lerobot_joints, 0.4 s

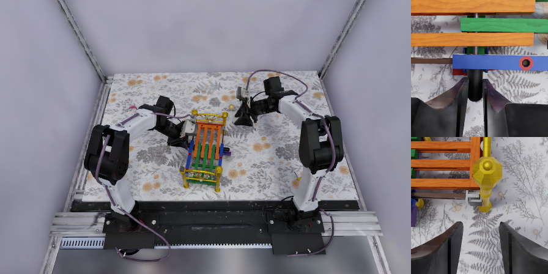R joints 10 111 81 -34 -57 -59, 396 -105 122, 9 87 -48, 99 -11 -1, 38. L joints -19 104 70 -45 43 74, 307 108 66, -9 -70 -71, -99 13 -1, 15. Camera -180 10 949, 51 2 -86, 0 -100 -2
{"right_j1.pos": 9.8, "right_j2.pos": 110.7, "right_j3.pos": 81.5, "right_j4.pos": -34.4, "right_j5.pos": -57.4, "right_j6.pos": -58.5, "right_grip.pos": 45, "left_j1.pos": -19.2, "left_j2.pos": 104.1, "left_j3.pos": 69.6, "left_j4.pos": -44.5, "left_j5.pos": 43.5, "left_j6.pos": 74.2, "left_grip.pos": 17}

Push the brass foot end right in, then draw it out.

{"right_j1.pos": 10.8, "right_j2.pos": 111.2, "right_j3.pos": 81.6, "right_j4.pos": -31.3, "right_j5.pos": -56.0, "right_j6.pos": -56.1, "right_grip.pos": 46, "left_j1.pos": -19.2, "left_j2.pos": 104.1, "left_j3.pos": 69.6, "left_j4.pos": -44.5, "left_j5.pos": 43.5, "left_j6.pos": 74.2, "left_grip.pos": 0}
